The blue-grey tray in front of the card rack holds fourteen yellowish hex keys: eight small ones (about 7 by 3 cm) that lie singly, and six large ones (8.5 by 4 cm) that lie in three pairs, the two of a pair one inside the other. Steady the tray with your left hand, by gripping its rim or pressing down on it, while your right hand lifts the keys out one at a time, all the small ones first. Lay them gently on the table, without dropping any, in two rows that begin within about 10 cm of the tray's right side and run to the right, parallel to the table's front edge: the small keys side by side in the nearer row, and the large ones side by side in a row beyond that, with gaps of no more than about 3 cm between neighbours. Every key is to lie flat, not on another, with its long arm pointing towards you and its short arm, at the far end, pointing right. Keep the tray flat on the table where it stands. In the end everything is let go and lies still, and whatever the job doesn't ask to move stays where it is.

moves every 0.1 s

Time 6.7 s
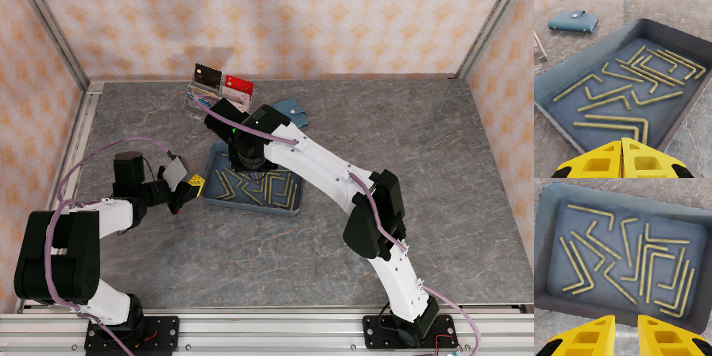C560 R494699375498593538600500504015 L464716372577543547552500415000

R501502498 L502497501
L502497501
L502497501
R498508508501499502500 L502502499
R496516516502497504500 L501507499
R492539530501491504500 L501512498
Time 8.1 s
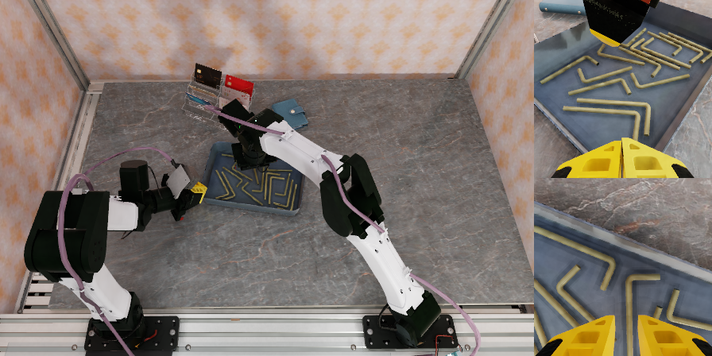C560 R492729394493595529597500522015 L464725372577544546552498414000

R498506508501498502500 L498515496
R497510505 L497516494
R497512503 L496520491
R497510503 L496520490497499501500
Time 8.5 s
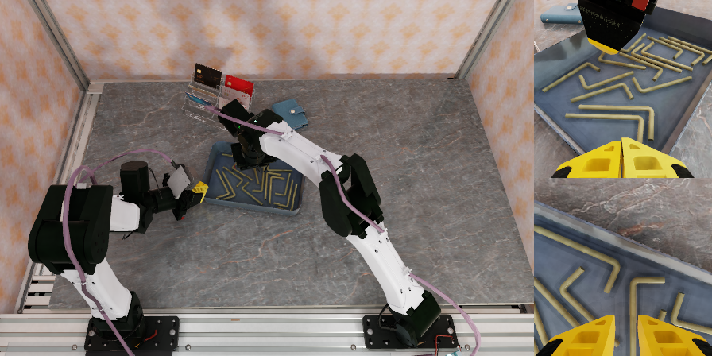C560 R491730394492595529597501523015 L465725373579539547550503413000

R499510503 L495520489495498502500
R500507505 L495520489494498503500
R500506505 L495520489494497503500
R500506504 L495520489493497503500
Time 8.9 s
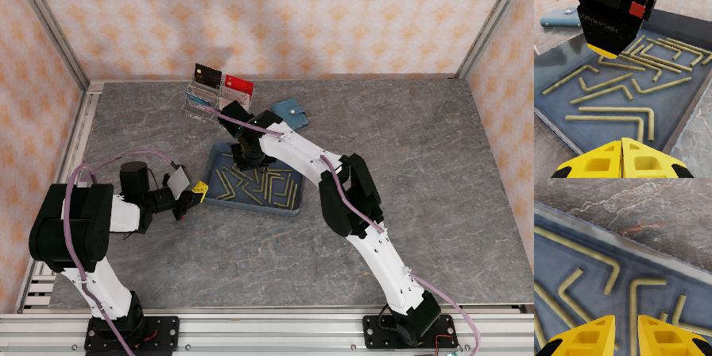C560 R491730394492595530597501523015 L465725373580538547549504413000

R500506504 L495520489493497503500
R500506504 L495520489493497503500
R500506503 L495520489493497503500
R500506502 L495520489493497503500
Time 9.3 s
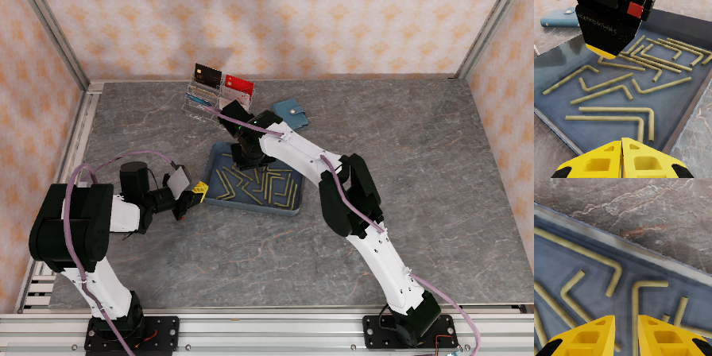C560 R491730394491595530597502523015 L465725373580538547549504413000

R501507501 L495520489493497503500
R501506501 L495520489493497503500
R500503501 L495520490493497503500
R500500502 L495519491492497502500
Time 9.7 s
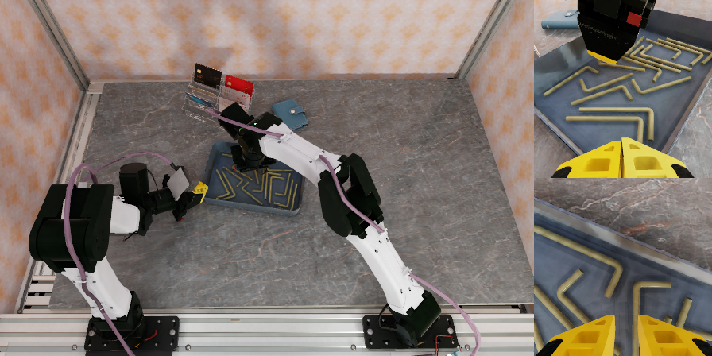C560 R491732394491595530597502524015 L465725373580537547549505413000

R500500502 L496519491492497502500
R500500502 L496519491492497502500
R500500502 L496519491491497502500
L495519491491497502500
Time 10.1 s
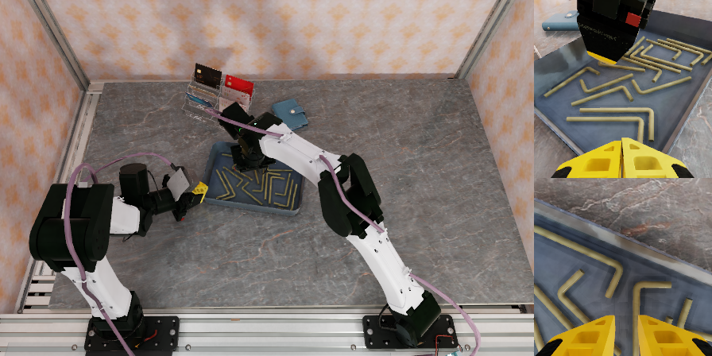C560 R491732394491595530597502524015 L465725373580537548549506413000

L496519491491497502500
L496519491491497502500
L496519491491497502500
L496519491491497502500
L496519491491497502500
L496519491491497502500
R500499502 L496519491491497502500
R500499502 L495519491490497502500
L496519491490497502500
L496519491491497502500
L496519491491497502500
R502501502500501500506 L496519491490497502500
R504503503499502500506 L496519491490497502500
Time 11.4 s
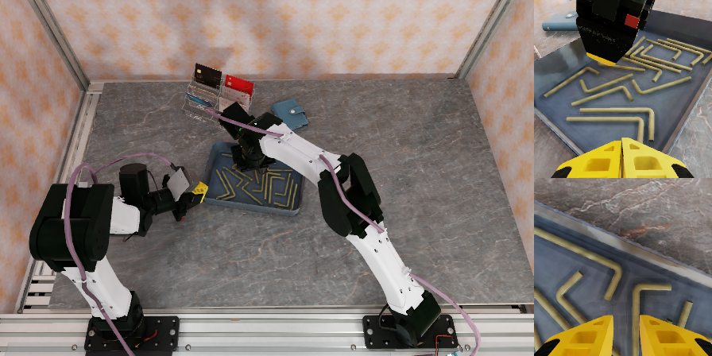C560 R491732394491595530597502524017 L465725373580536548549506413000

R506507503 L496519491491497502500
R506510503498502499500 L496519491490497502500
R505513501498502498500 L495519491490497502500
R503516497497501497500 L496519491491497502500
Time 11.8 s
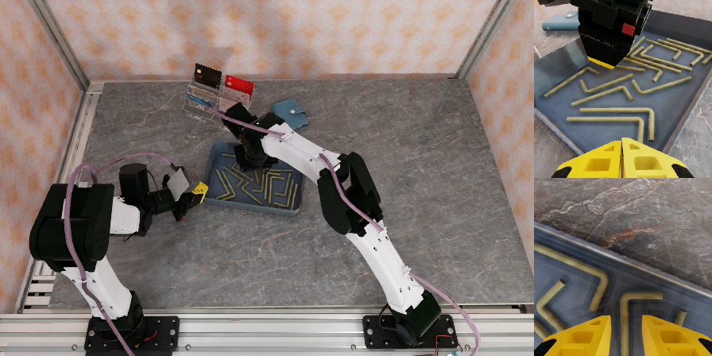C560 R493736395493596528597501523020 L465725373580536548549506413000

R502515496497501497500 L496519491490497502500
R502512497498501498500 L496519491490497502500
R501515494497500497500 L496519491491497502500
R501518492497500497500 L496519491490497502500
R501518493497500497500 L496519491490497502500
R502518493496500497500 L496519491490497502500
R503518494497500497500 L496519491491497502500
R502518494497500497500 L495519492491497502500
R502518493497500497500 L496519491491497502500
R503518493496500497500 L496519491490497502500
R503518494496500497500 L496519491490497502500
R503518494497500497500 L496519491490497502500
R502518493497500497500 L496519491490497502500
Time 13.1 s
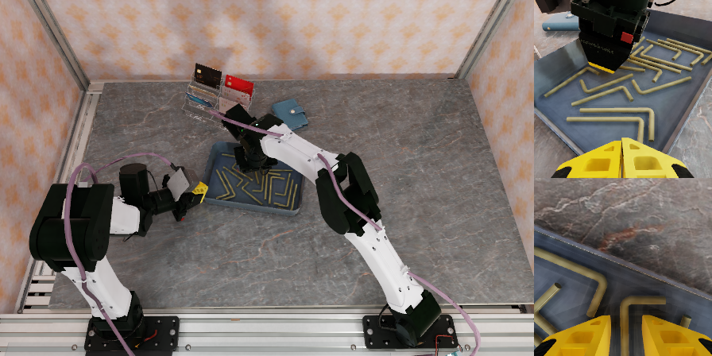C560 R493737396493596528597501523020 L465725373580536548549506413000

R503519493496500497479 L496519491490497502500
R503520493496500497479 L495519491490497502500
R503500496498500499493 L496519491491497502500
R502480498501500500500 L496519491490497502500
